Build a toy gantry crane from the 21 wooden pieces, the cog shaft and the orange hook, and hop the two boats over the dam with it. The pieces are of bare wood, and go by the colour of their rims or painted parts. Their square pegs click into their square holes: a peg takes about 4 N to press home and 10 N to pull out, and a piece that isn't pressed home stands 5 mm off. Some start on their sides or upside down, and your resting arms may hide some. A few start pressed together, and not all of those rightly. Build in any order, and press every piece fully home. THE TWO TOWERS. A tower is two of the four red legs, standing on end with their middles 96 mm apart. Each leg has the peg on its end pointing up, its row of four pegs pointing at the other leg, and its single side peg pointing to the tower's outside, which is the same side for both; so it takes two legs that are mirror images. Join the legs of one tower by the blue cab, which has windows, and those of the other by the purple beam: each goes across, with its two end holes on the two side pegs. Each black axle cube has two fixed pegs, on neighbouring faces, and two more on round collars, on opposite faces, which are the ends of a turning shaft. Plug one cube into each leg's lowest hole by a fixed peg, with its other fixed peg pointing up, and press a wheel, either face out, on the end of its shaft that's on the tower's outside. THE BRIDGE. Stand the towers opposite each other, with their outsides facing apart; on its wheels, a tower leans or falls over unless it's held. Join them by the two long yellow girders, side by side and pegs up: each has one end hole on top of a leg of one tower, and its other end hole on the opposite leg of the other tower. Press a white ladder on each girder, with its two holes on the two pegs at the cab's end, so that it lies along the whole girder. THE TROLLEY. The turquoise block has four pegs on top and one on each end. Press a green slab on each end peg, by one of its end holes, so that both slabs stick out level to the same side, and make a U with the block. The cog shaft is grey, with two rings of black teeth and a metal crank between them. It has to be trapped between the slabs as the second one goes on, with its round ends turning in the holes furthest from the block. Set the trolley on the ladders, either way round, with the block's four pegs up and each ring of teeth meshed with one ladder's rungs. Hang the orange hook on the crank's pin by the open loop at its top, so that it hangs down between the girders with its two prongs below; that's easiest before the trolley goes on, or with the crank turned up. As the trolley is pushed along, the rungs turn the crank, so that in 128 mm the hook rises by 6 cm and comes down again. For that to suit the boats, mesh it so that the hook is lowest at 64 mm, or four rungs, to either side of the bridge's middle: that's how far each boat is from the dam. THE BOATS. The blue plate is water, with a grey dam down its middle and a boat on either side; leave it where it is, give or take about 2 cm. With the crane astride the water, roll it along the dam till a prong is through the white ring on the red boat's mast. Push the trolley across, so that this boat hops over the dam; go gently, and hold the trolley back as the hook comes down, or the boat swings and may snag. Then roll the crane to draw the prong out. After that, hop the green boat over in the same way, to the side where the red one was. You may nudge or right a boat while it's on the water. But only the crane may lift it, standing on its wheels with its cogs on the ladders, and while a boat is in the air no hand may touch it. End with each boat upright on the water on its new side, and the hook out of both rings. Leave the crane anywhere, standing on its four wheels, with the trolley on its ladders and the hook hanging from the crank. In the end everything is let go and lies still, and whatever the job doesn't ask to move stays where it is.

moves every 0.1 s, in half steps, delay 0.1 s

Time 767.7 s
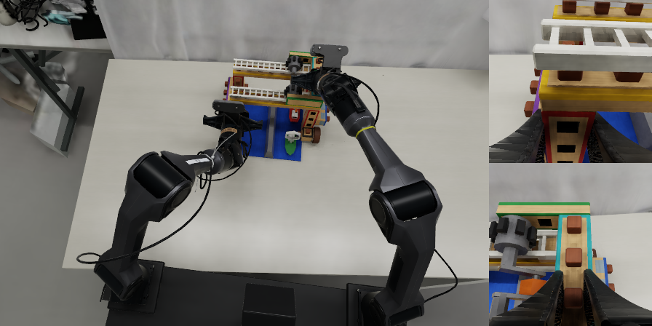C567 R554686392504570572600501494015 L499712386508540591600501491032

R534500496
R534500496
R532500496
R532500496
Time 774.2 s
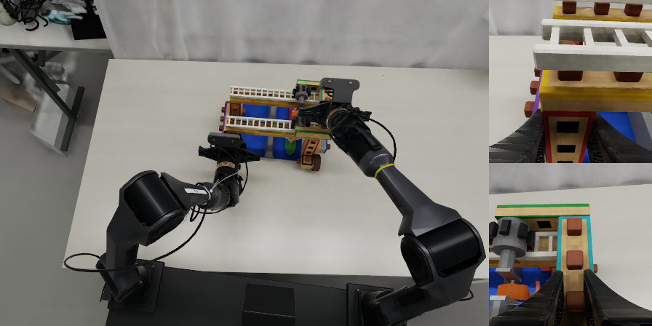C567 R557686368506570571600500492015 L497712362508539592600501491032

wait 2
R498502498
R496504498
R492504499
R488504499
R484502500
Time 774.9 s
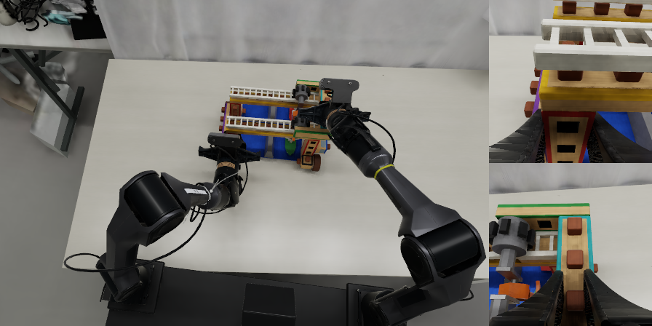C567 R557686368506570571600499492015 L497712362508539592600501491032

R480502502
R476502505
R474502505
R473502507
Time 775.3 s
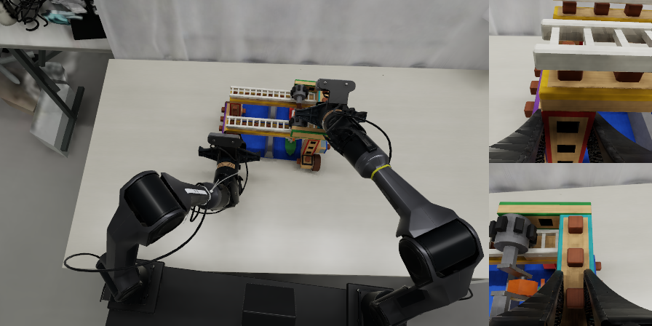C567 R554686367507570571600499492015 L497712362508539592600501491032

R473502507
R473502507
R471502507
R471502507
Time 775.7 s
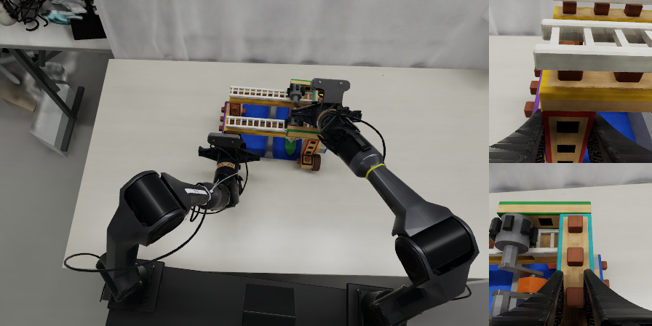C567 R552686368507570571600498492015 L497712362508539592600500491032

R471502507
R471502507
R469502508
R469502508
